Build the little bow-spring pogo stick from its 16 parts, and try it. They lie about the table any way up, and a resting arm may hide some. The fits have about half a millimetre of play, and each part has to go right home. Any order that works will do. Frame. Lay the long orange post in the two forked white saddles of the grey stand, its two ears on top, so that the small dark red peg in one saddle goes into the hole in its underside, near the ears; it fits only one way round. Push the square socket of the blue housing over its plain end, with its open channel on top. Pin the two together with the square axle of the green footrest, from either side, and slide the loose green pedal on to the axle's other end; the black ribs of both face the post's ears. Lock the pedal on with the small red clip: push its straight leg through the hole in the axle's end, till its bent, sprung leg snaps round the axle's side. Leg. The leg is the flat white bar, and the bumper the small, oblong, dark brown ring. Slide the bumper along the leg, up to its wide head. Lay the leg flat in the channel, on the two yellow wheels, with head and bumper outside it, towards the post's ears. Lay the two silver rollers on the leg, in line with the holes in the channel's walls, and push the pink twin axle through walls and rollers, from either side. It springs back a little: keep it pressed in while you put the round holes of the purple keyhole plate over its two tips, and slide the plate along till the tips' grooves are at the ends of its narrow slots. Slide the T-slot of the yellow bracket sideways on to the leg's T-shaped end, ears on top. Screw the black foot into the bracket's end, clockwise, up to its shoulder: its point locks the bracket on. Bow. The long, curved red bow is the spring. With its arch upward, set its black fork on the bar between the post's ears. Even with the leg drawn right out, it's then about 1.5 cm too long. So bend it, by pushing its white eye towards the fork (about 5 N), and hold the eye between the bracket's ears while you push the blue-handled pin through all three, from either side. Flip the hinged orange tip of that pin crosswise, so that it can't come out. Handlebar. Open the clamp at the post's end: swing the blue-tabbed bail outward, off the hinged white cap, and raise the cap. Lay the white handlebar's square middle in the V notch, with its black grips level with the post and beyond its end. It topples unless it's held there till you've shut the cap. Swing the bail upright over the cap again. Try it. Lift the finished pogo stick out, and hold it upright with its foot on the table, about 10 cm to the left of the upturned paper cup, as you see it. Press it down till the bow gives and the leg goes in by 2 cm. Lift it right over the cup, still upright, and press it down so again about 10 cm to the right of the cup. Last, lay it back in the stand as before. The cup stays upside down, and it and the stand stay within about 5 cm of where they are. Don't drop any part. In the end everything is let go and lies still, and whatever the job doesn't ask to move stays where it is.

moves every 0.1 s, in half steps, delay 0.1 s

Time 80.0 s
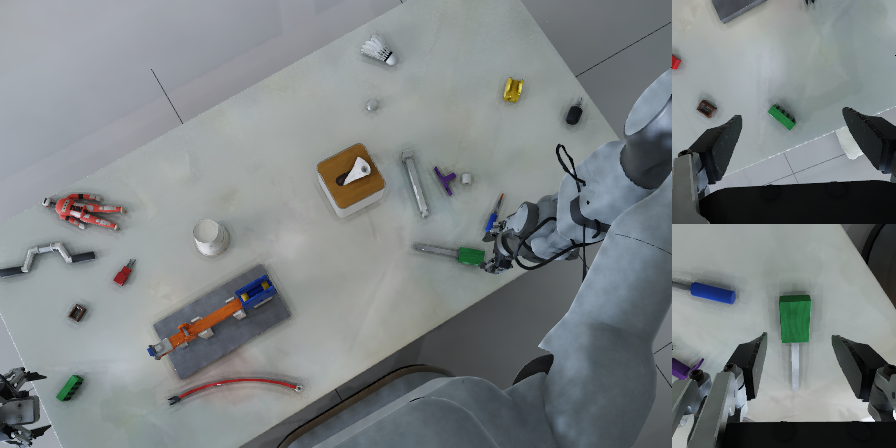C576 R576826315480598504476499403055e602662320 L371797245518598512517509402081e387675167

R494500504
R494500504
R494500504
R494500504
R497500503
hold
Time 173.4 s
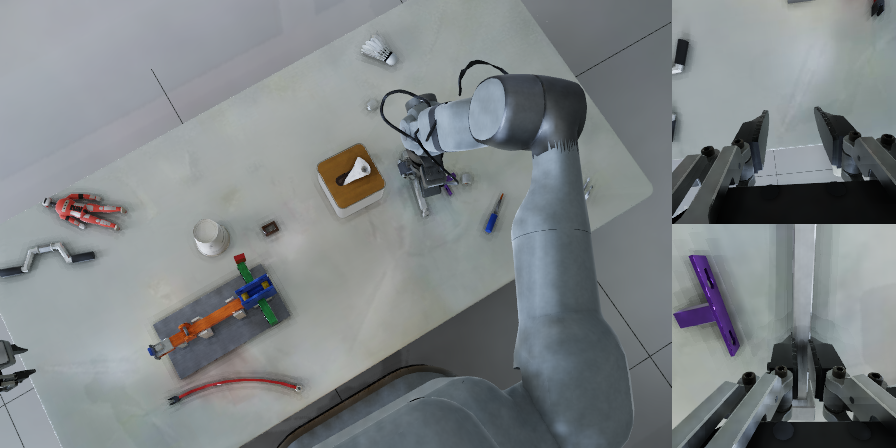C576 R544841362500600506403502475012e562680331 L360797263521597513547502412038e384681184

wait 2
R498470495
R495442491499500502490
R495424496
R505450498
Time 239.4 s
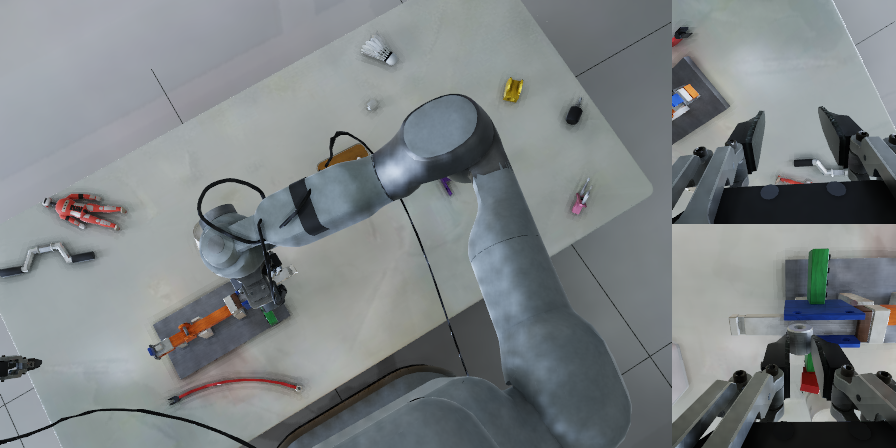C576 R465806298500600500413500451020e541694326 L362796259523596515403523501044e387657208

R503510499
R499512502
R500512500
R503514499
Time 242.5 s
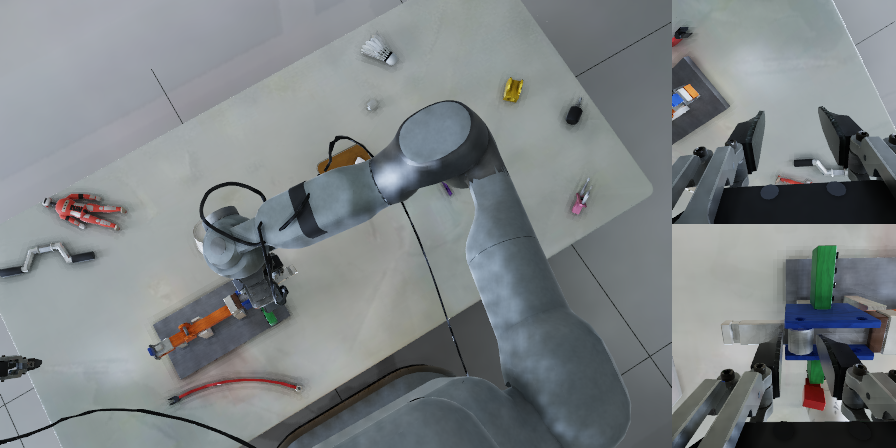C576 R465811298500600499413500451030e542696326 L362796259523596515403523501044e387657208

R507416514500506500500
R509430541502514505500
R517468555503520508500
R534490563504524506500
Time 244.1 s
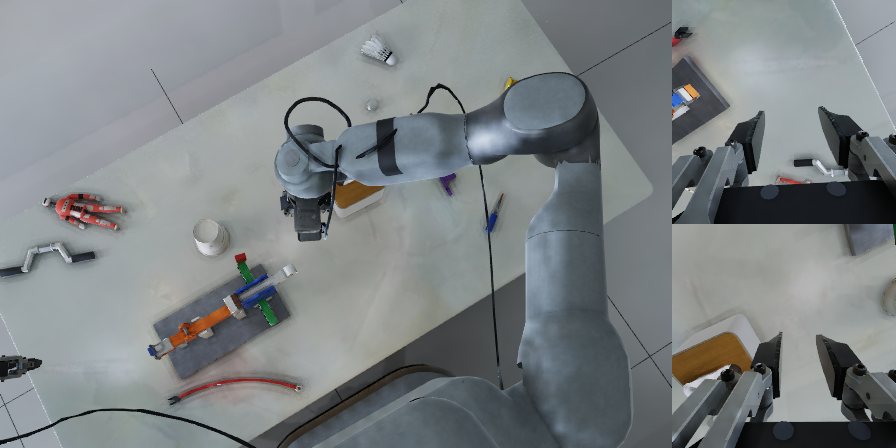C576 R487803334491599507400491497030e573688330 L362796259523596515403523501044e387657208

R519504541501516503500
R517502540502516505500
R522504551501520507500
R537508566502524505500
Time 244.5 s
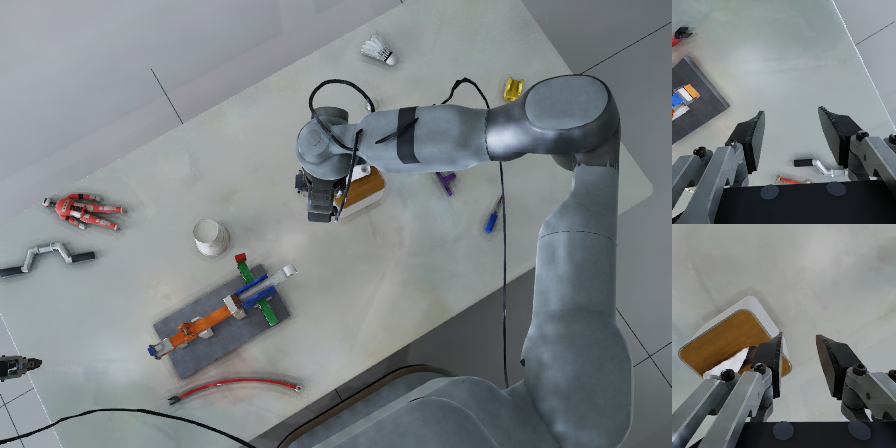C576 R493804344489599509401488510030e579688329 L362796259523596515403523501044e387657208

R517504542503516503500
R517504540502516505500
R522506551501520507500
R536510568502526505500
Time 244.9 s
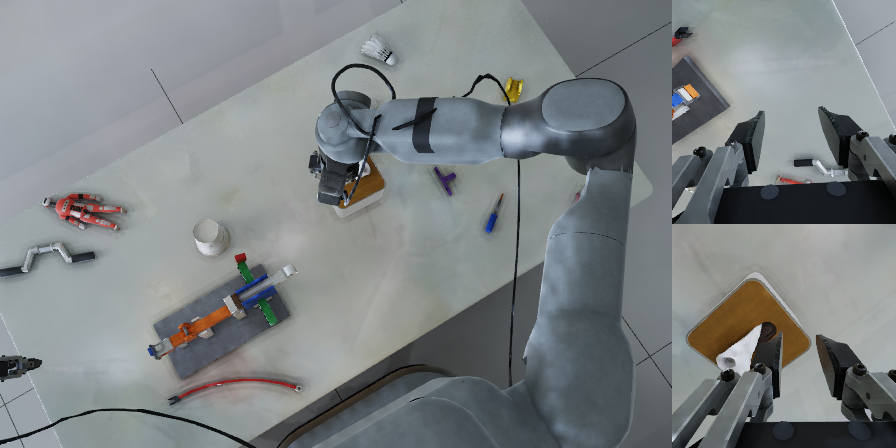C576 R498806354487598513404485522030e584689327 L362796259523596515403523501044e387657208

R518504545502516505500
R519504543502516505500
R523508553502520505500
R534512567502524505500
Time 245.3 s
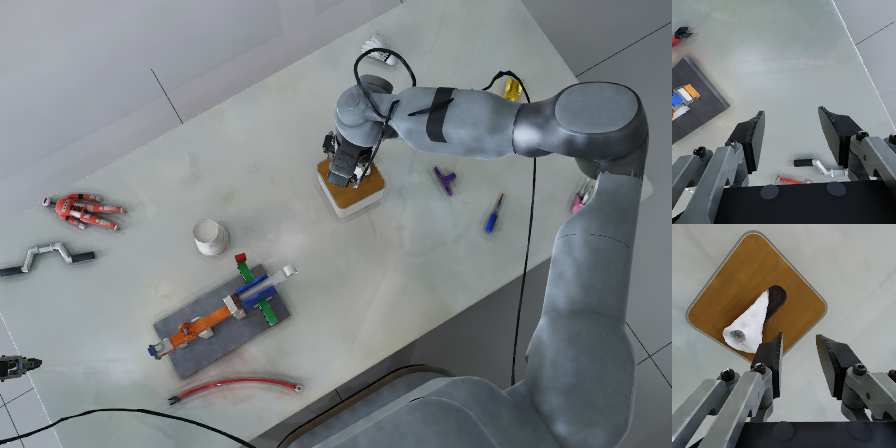C576 R503808364486598516408482534030e588690326 L362796259523596515403523501044e387657208

R520506544502516505500
R520506544503516503500
R523508553502520505500
R532512568502526505500
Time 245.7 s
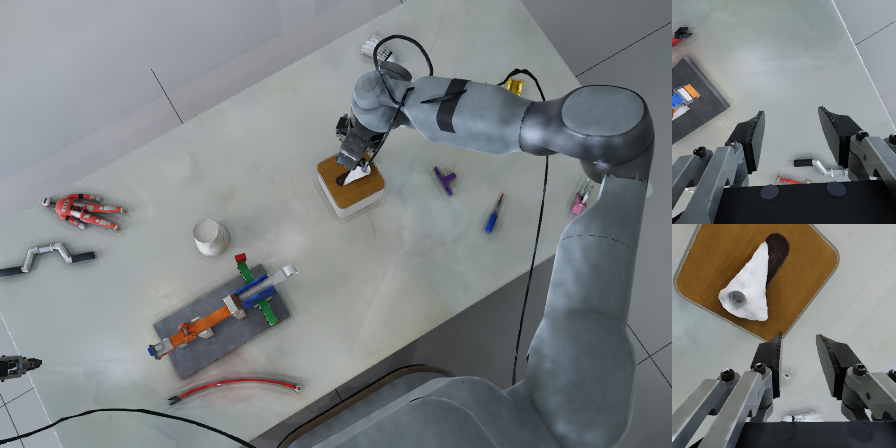C576 R509810374486597519414478545030e590692325 L362796259523596515403523501044e387657208

R522506544502516505500
R520508544502516505500
R525512554502520505500
R532514566502524505500
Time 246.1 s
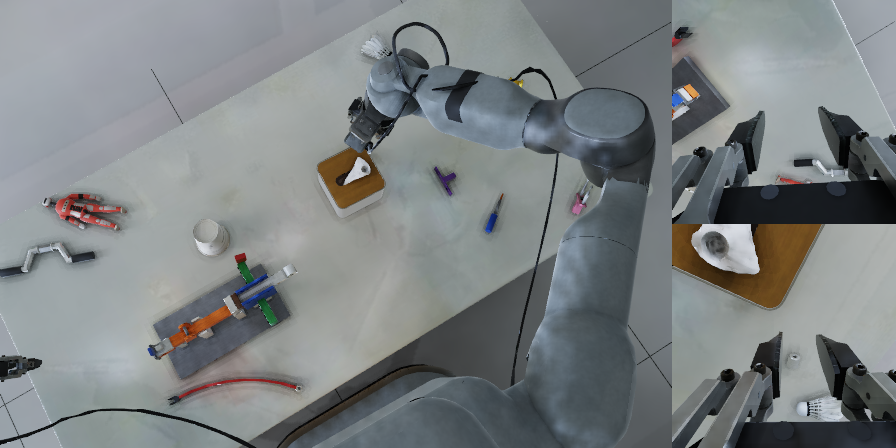C576 R515813384485596522421475556030e591694325 L362796259523596515403523501044e387657208

R516508544503516503500
R516510544503514503500
R517516551501518507500
R527518559502522505500
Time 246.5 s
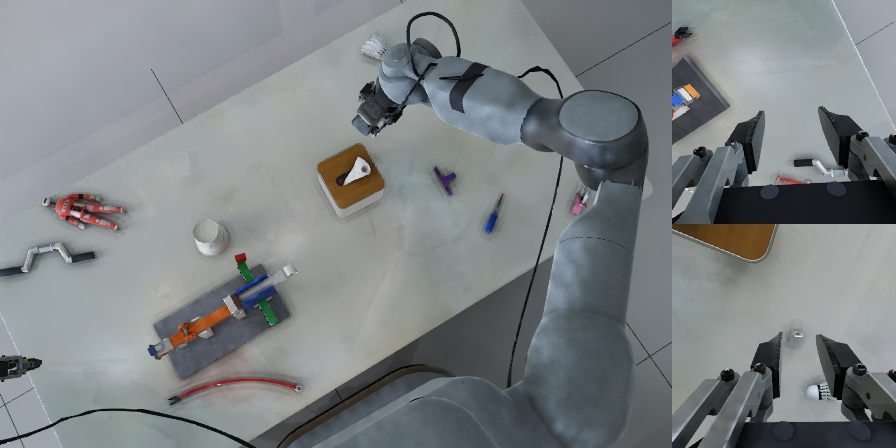C576 R520816394485596525429472565030e589697324 L362796259523596515403523501044e387657208

R520512544501516503500
R504514530501510503500e486524498
R500520526500508504500e484526497
R500524520500506504500
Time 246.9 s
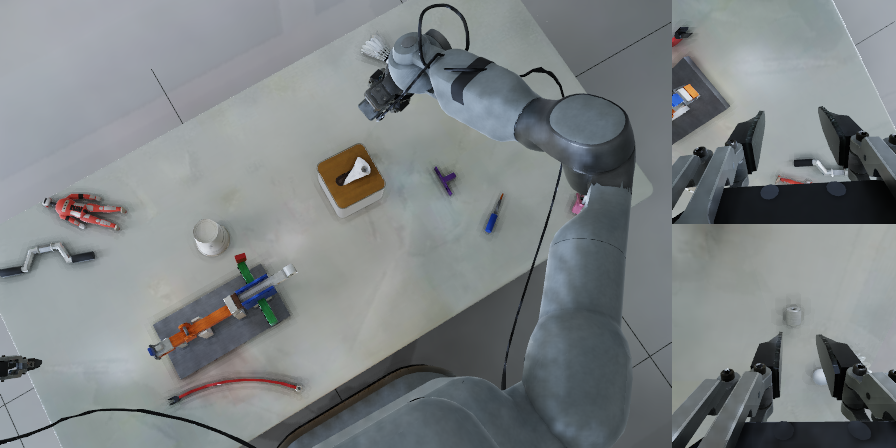C576 R523820401486595527435471571030e587700324 L362796259523596515403523501044e387657208

R502518520
R500512515501504503500
R496508514
R497508512499504502500
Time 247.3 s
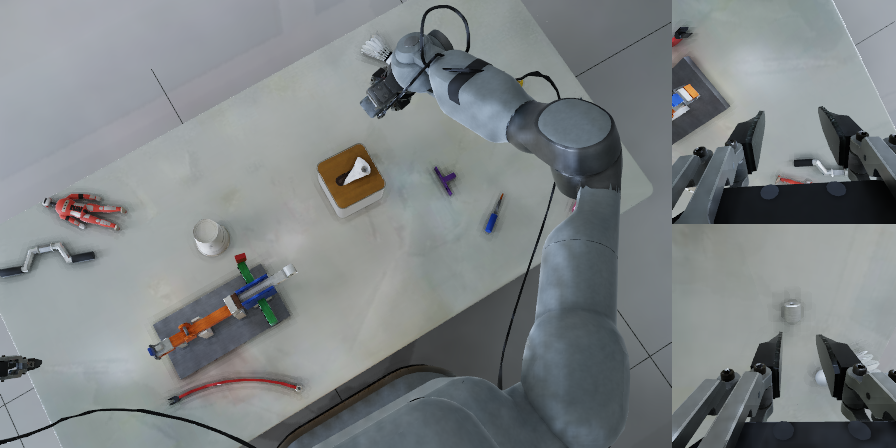C576 R525823404486595528437470572030e584703324 L362796259523596515403523501044e387657208

R495508511
R495508511499504502500
R496508509
R493504506
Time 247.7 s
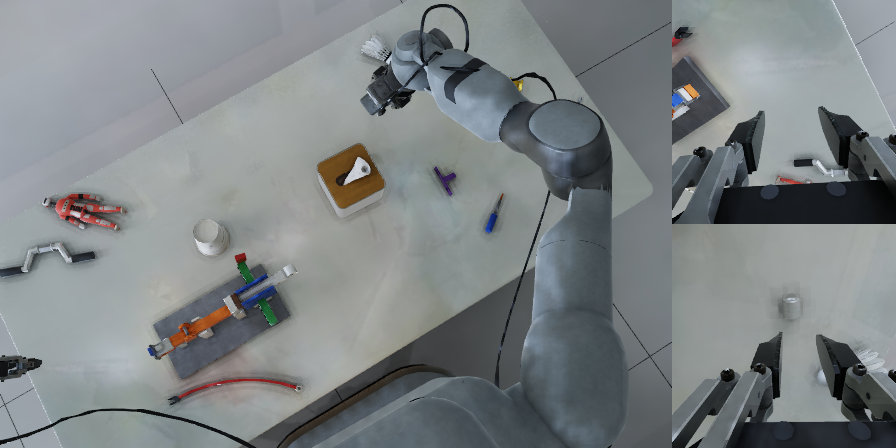C576 R525825406487595528439470573030e582705324 L362796259523596515403523501044e387657208

R495500502
R493498501
R491496501
R491496501
R491498501
R493498501
R493496501
R491496501
R491498501
R491498501
R491496501
R492496499
R484520497499496502500
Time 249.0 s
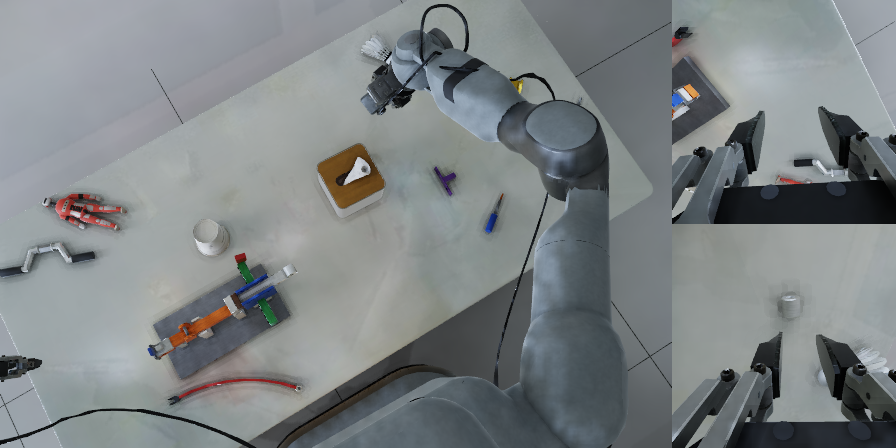C576 R525826406487595528439470573030e580706324 L362796259523596515403523501044e387657208

R477536497497492501500
R481542494496490498500
R492528499499494497500
R501524503
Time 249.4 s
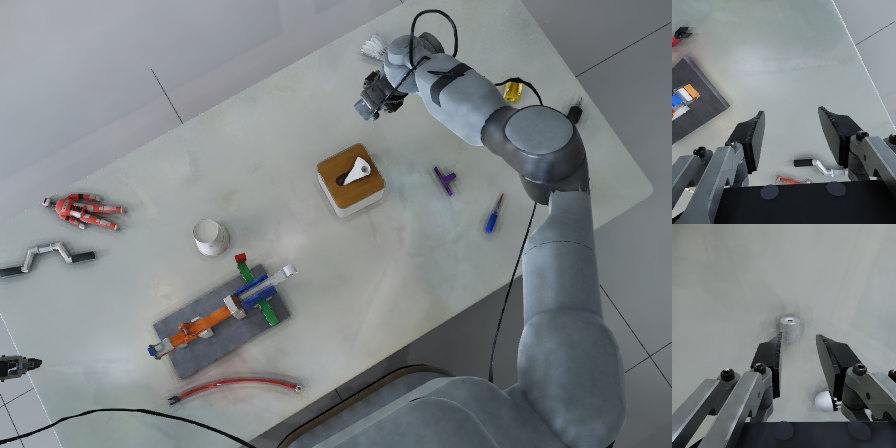C576 R521832405485595526434471570030e574710324 L362796259523596515403523501044e387657208

R498524504
R497522503498498499500
R499516502
R500514504
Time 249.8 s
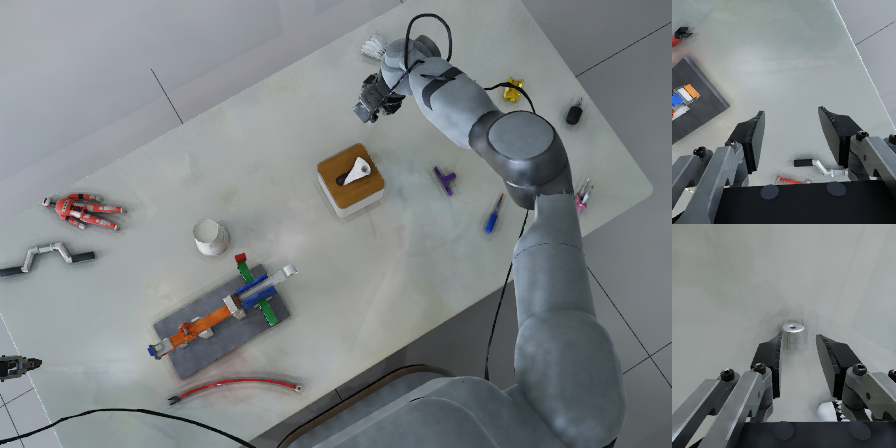C576 R520836406485596525433471569030e569713323 L362796259523596515403523501045e387657208

R498516504
R497516503
R498516504
R499510502
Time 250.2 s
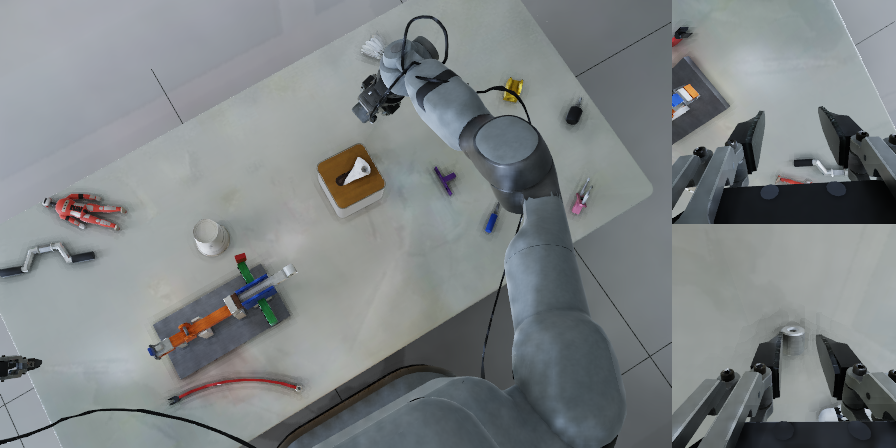C576 R520839407485596525433472569030e566715322 L362796259523596515403523501045e387657208

R500504500500502500470
R498500499500500500470
R498500499500500500481
R498500499499500502482
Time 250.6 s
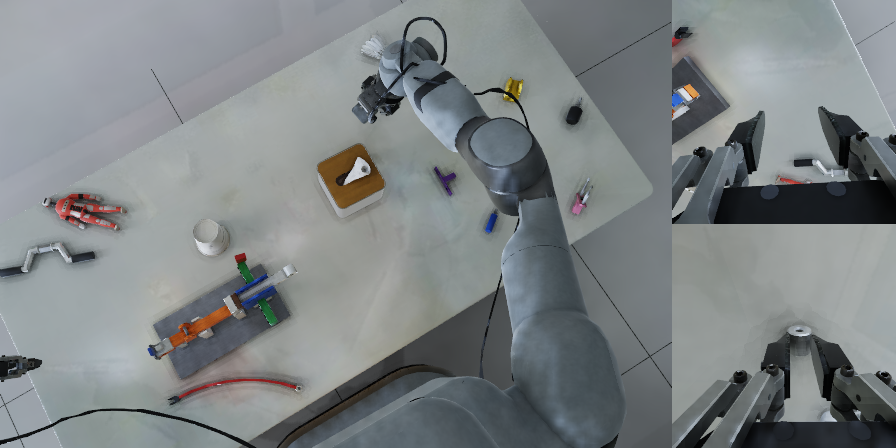C576 R520839407486596525433472569019e564716322 L362796259523596515403523501044e387657208

R498500499499500502481
hold
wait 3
R499456497
R498410495
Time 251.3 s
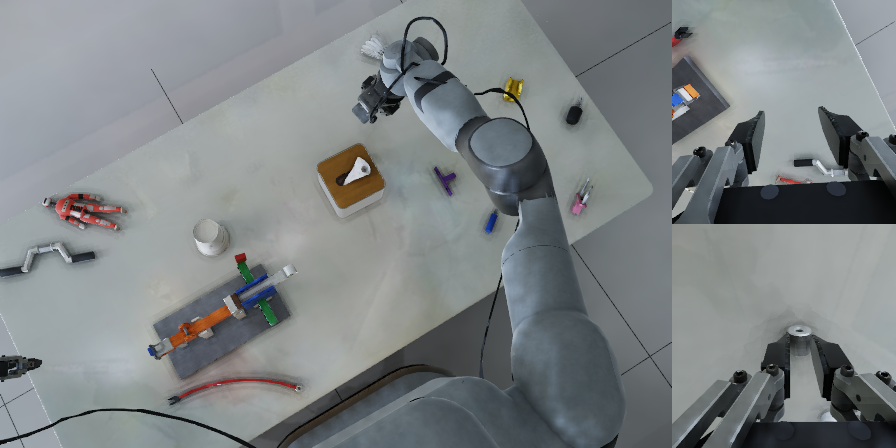C576 R521838405486596524434473570019e568712323 L362796259523596515403523501044e387657208

R477386482502492501490
R453394458500482500490
R441414431499476497490
R446424424500474496490
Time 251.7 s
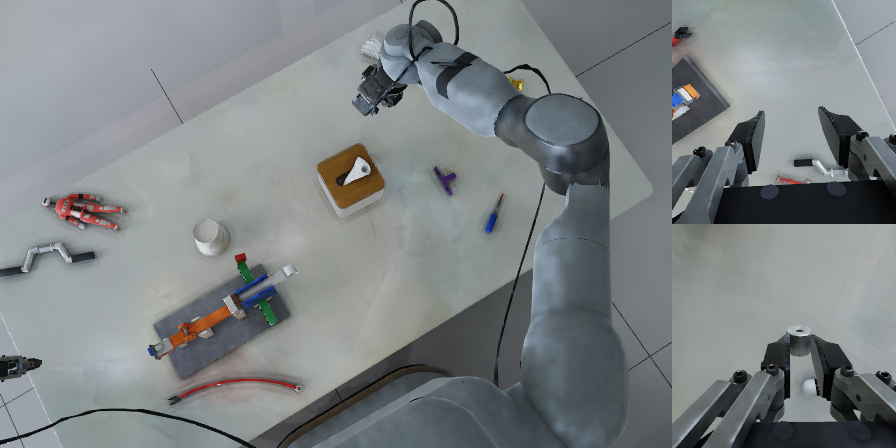C576 R517817400486596524428473564019e582700326 L362796259523596515403523501045e387657208

R450444424500474496490
R456458435500478496490
R463466438500480496490
R478478464501488498490
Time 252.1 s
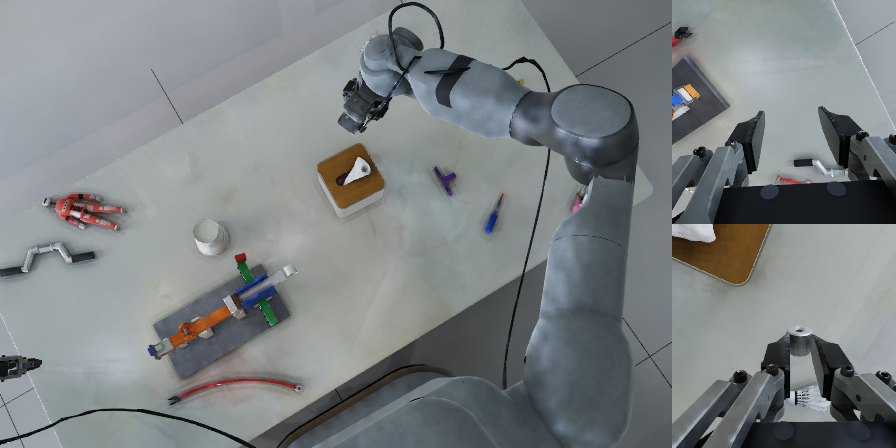C576 R508807386485597521418476552019e587694326 L362796259523596515403523501045e387657208

R477482462501488498490
R476480450501484494490
R462474438500480496490
R473482462501488498490
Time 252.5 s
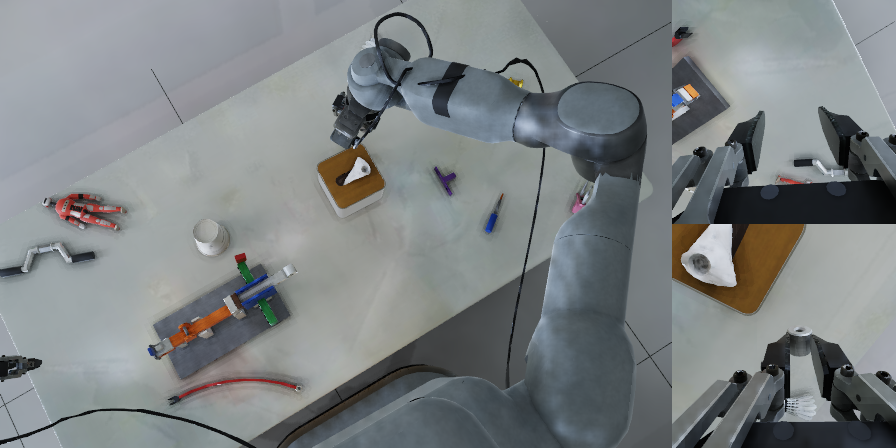C576 R503803377485597520413478544019e587691326 L362796259523596515403523501045e387657208

R477488462502486496490
R474486450501482494490
R459480434500480496490
R471486461501486498490
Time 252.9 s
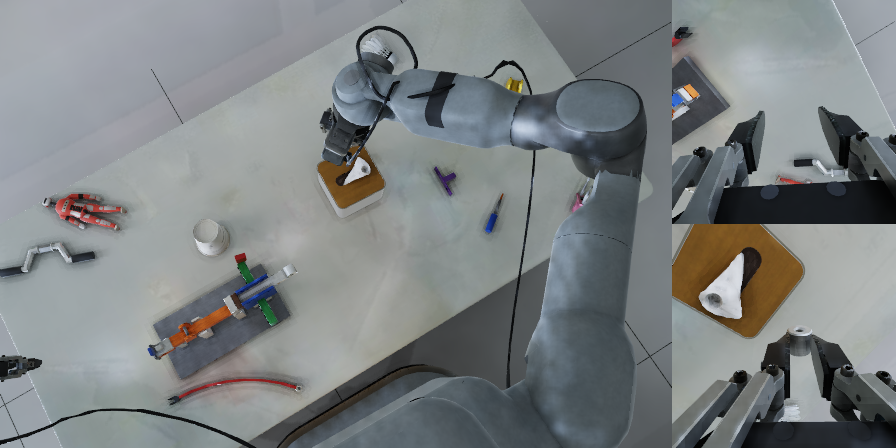C576 R498800367486597518408480534019e586690327 L362796259523596515403523501045e387657208

R475490461501486498490
R474488450501484494490e488502503
R461484433501478494490
R465488459500486500490
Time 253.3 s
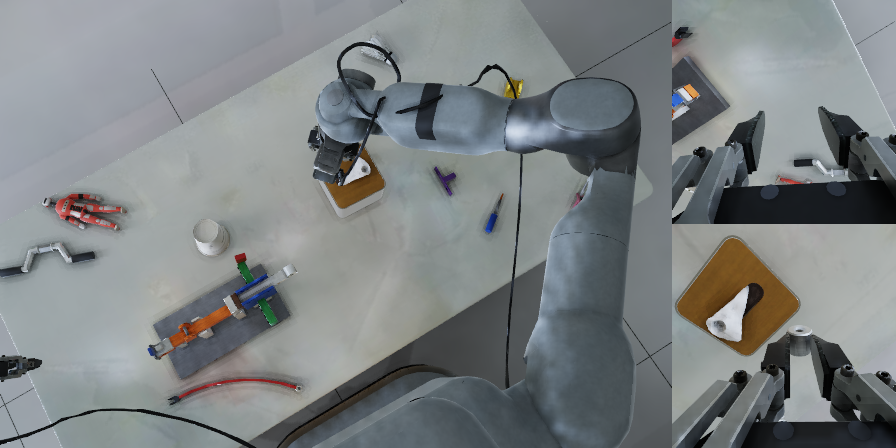C576 R493799357487598517404483523019e584689328 L362796259523596515403523501045e387657208

R471488461500488500490
R467486451502484496490
R456486435502478496490
R474492460501486498490
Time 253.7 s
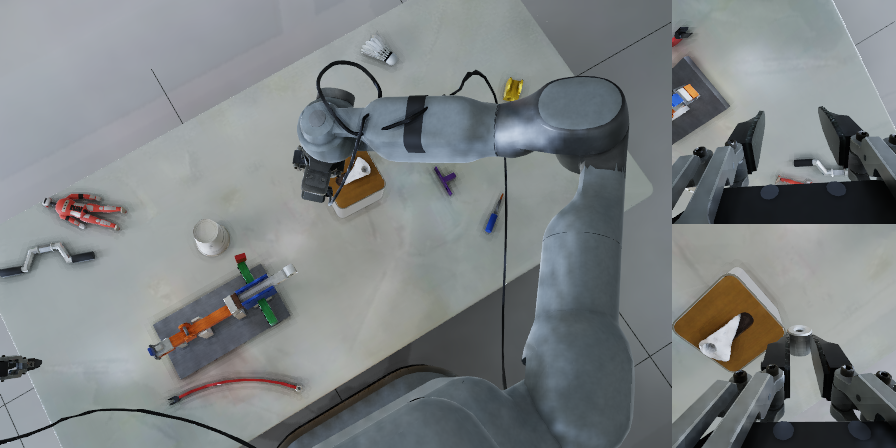C576 R486796348487598515402485513019e579689328 L362796259523596515403523501045e387657208

R479494463500488496490
R472494449501482494490
R459492434500478496490
R478496460501486498490
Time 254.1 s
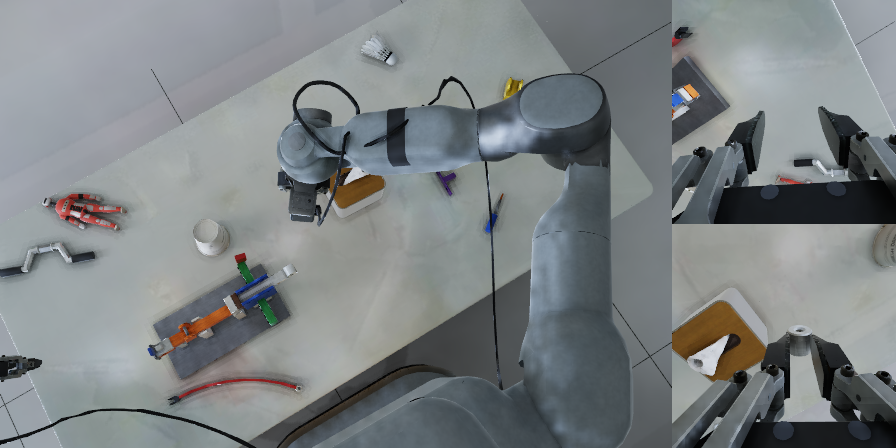C576 R480795338488598513401488502019e574688329 L362796259523596515403523501045e387657208

R479496463502486496490
R472496449502482494490
R459494434500478496490
R477496462499488497490
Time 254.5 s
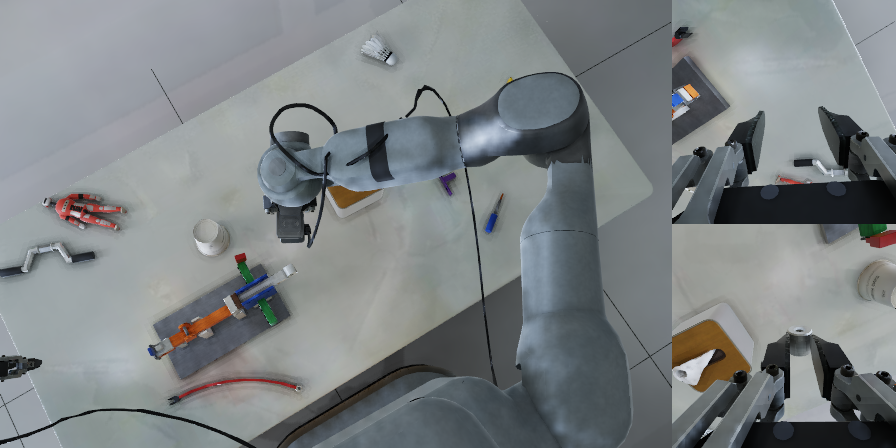C576 R475795328489599512401490491019e567688330 L362796259523596515403523501045e387657208

R479498463502488496490
R472498449502482496490
R461498433500478496490
R481500463502488496490
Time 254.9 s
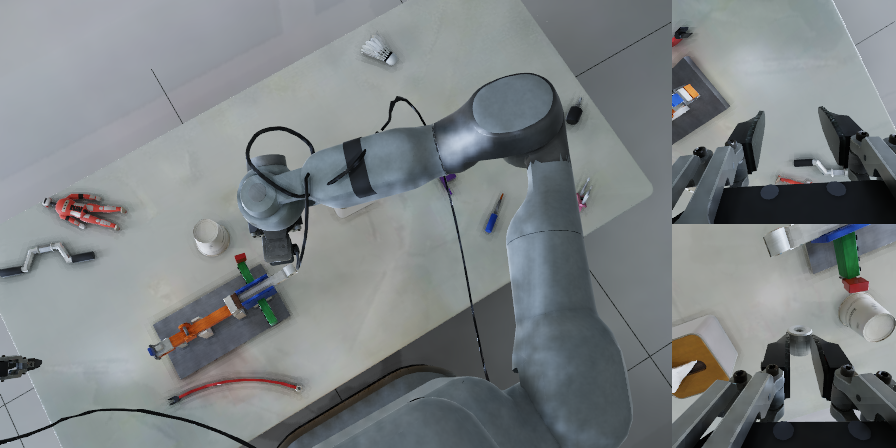C576 R469794318490599511402492480019e559689330 L362796259523596515403523501045e387657208

R479502463502486496490
R473504451502482494490
R461502435500478496490e431488492
R478502464499488497490e459484495
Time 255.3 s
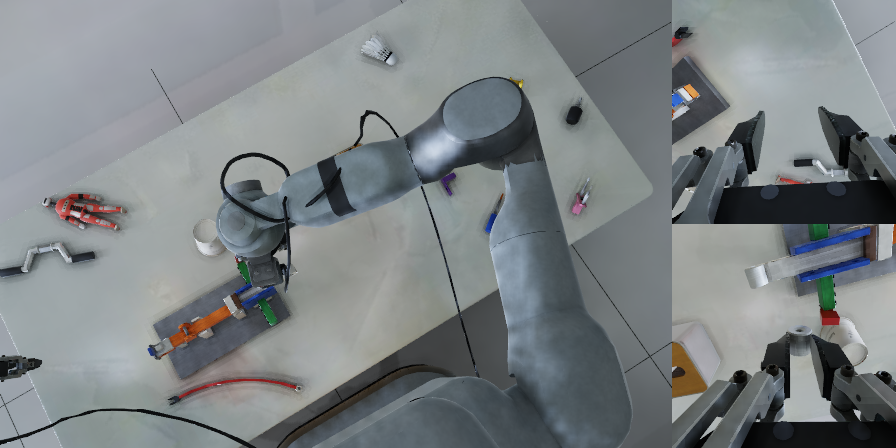C576 R463795307491599509405495469019e549689329 L362796259523596515403523501045e387657208

R480504470502488496490
R474508458502484494490
R469508445502482496490
R481508463502488496490
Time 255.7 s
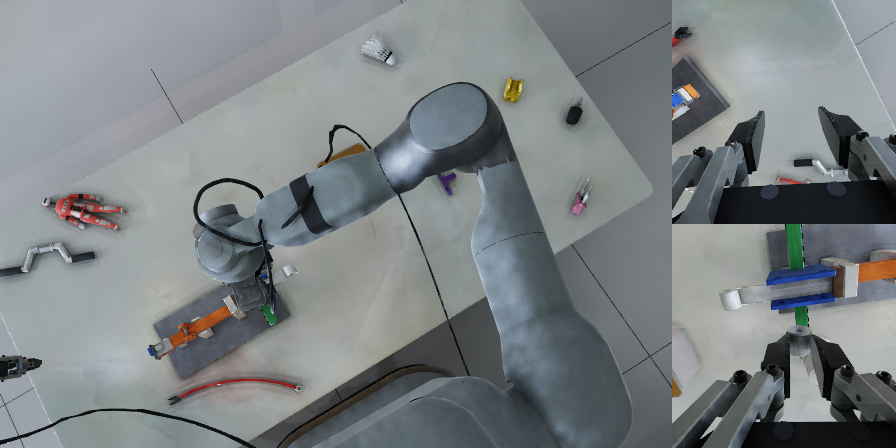C576 R458796299492599509409497460019e540688327 L362796259523596515403523501045e387657208

R489518476502492496490
R490524483501494498490
R494526484501494498490
R494520489
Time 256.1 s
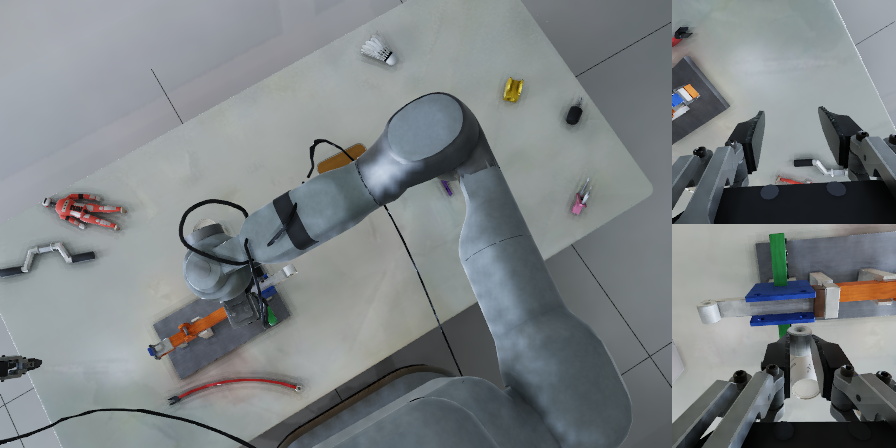C576 R455799295493599509411498455019e534690325 L362796259523596515403523501045e387657208

R496516489501496498490
R497514492
R497514492501496498490
R497514492
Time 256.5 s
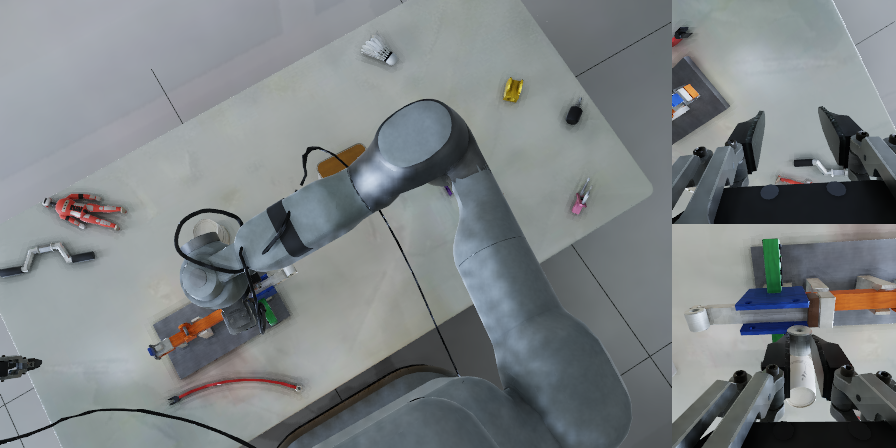C576 R454802292494599509412499453019e532692324 L362796259523596515403523501045e387657208

R496514494500496500490
R498510495
R501506498
Re501510498
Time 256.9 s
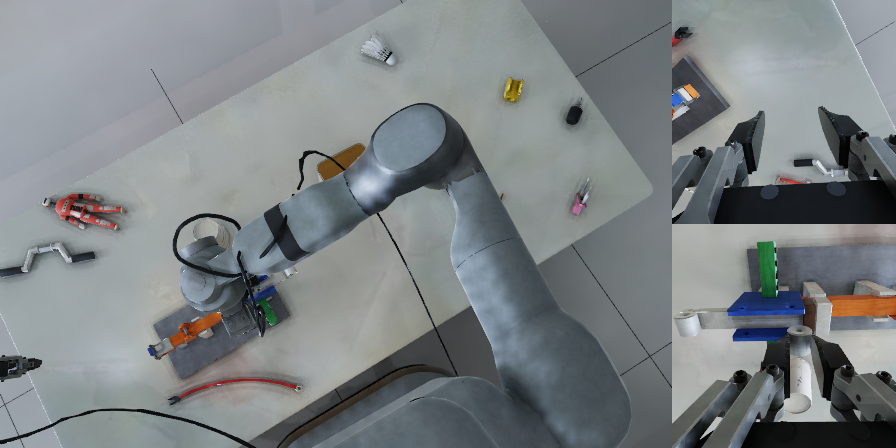C576 R454803291494599509412499452019e531693324 L362796259523596515403523501045e387657208

hold
hold
R497496501
R497496501
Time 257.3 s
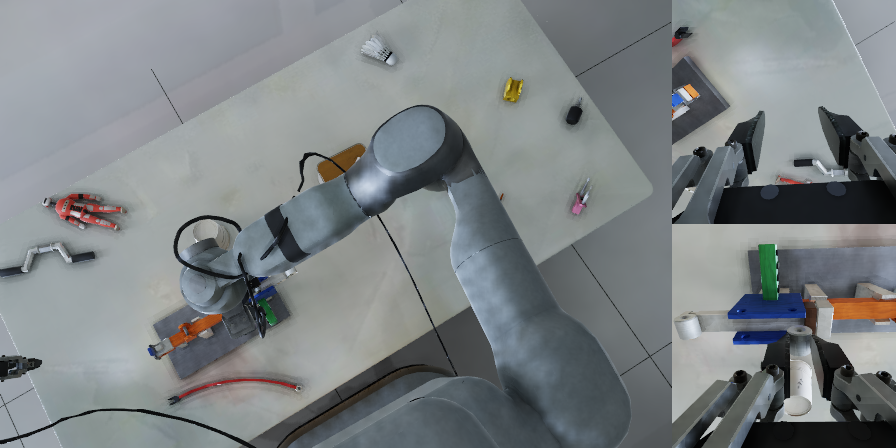C576 R454804292494599509412499452019e531694323 L362796259523596515403523501045e387657208

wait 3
R500502500
R504506502
R506508501501498498490
R509510499
R507514499
R507518499
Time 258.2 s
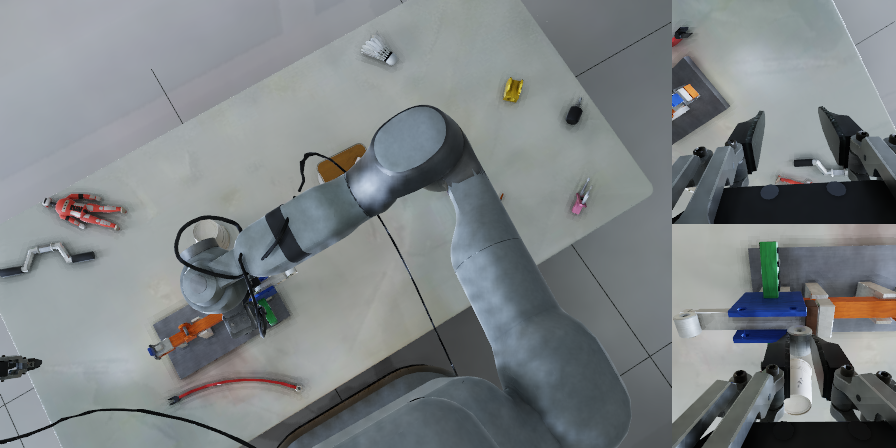C576 R454805292494599509413499451020e531695323 L362796259523596515403523501045e387657208

R504518500
R504518500e503520497
R504512500e503518497
R505512498
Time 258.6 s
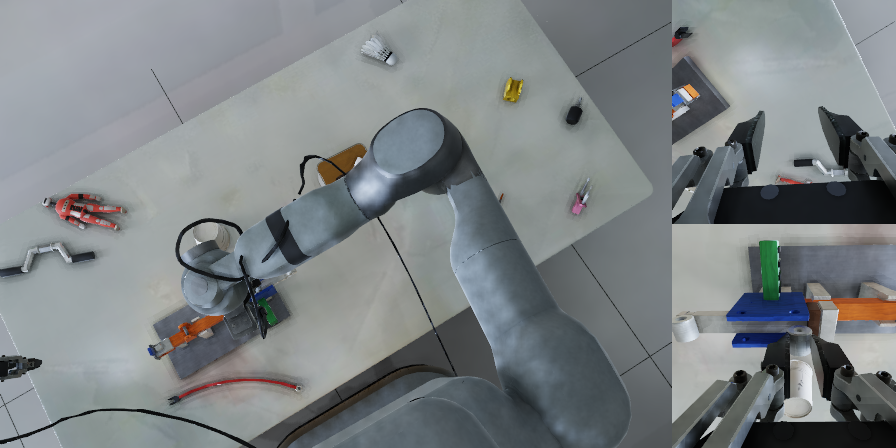C576 R454806292494599510413500451020e532696323 L362796259523596515403523501045e387657208

R507512499
R507512499
R507512499
R507512499
R507512499
R508512497
R508512497
R507512499
R507512499
R507512499
R507512499
R508508497
R508506497
R507502499
R505500498
R505498498
R504494500
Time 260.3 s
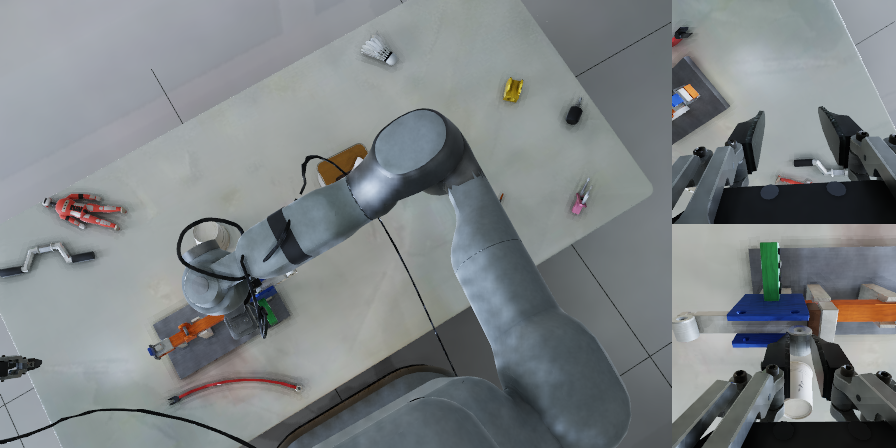C576 R455806291494599509413500451020e532697323 L362796259523596515403523501045e387657208

R502492501
R499490502
R500494500
hold
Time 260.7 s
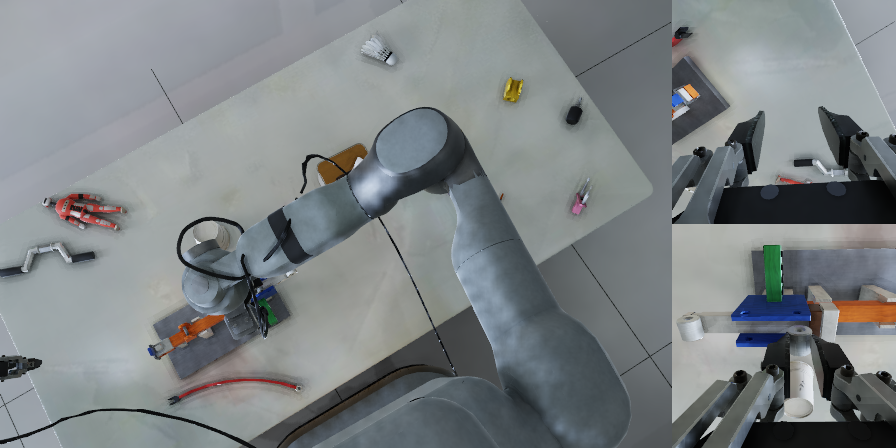C576 R455805291495599509413500451020e532696323 L362796259523596515403523501045e387657208

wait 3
R501500503
hold
R501504503
R500506500
R502508501
R502512501
R502512501
R504514500
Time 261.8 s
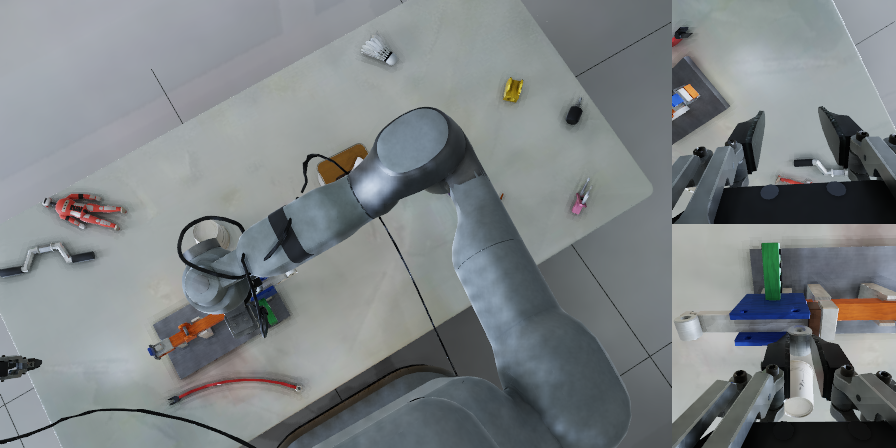C576 R455806292494599509413499451020e533696323 L362796259523596515403523501045e387657208

R504514500
R505514498
R505512498
R506512496
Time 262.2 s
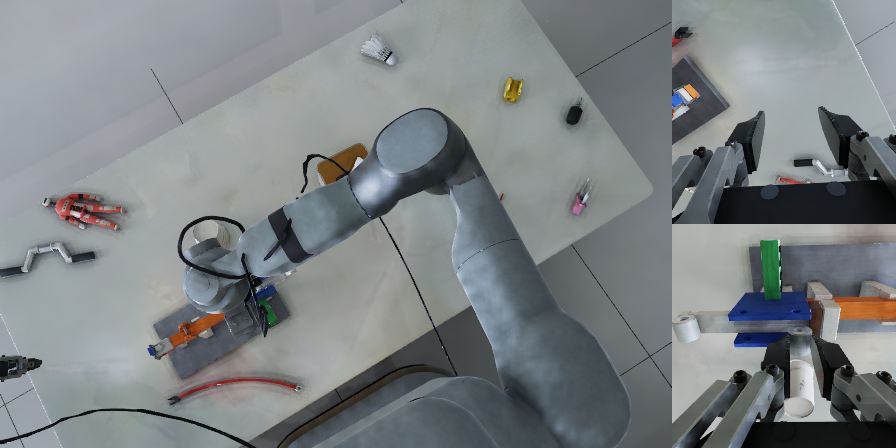C576 R454806292494599510413499451020e533697323 L362796259523596515403523501045e387657208

R506512496
R506512496
R506512496
R506512496
R506512496
R506512496
R506512496
R506512496
R506512496
R506512496
R506512496
R507508494
R509504495
R509500495
R509496495
R505498498
hold
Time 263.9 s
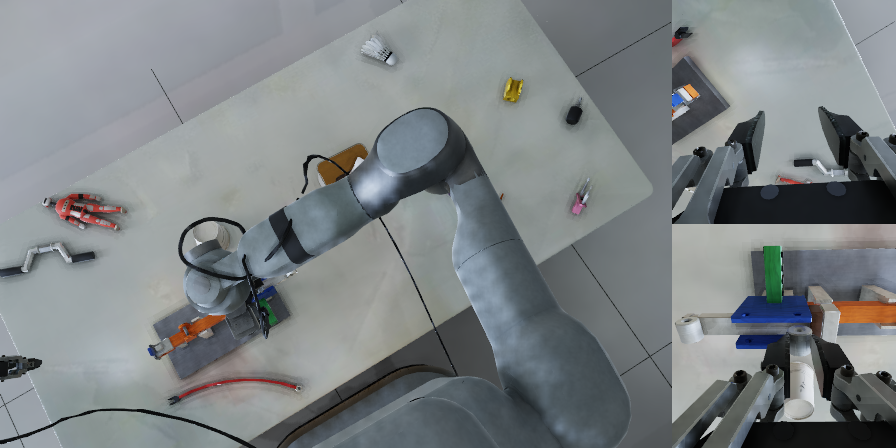C576 R455806291494599509413500451020e533697323 L362796259523596515403523501045e387657208

R502504501
R502506501
R502508501
R502510501
R503512499
R504512500
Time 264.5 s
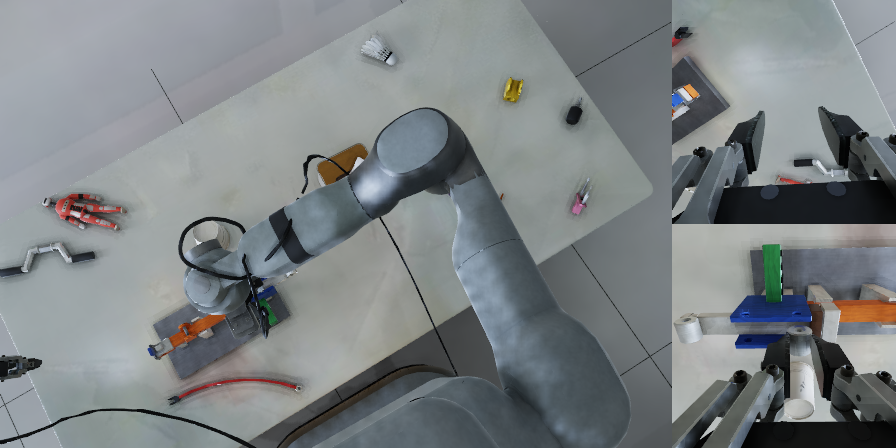C576 R455806292494599509413499451020e533697323 L362796259523596515403523501045e387657208

R503510499
R503510499
R503510499
R502510501
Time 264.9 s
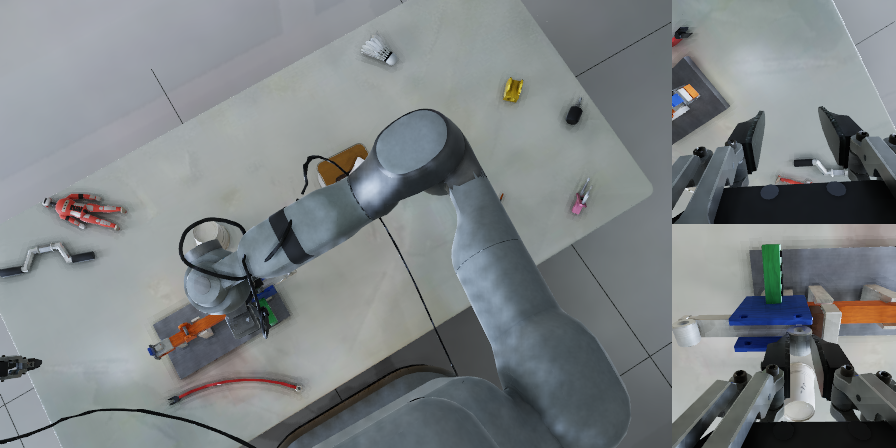C576 R455807292494599509413499451020e532697323 L362796259523596515403523501045e387657208

R502508501
R502506501
R503506499
R503506499
R503504499
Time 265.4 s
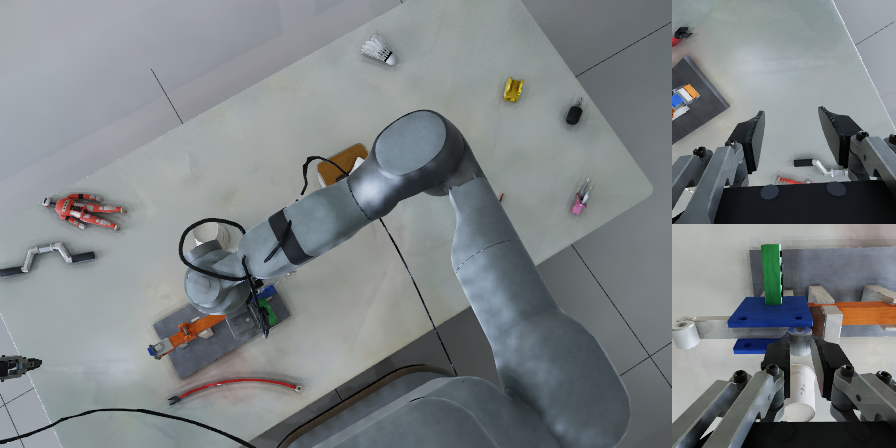C576 R455808292494599509413500451020e532698323 L362796259523596515403523501045e387657208

hold
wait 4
R500504500
R500506500
R503508499
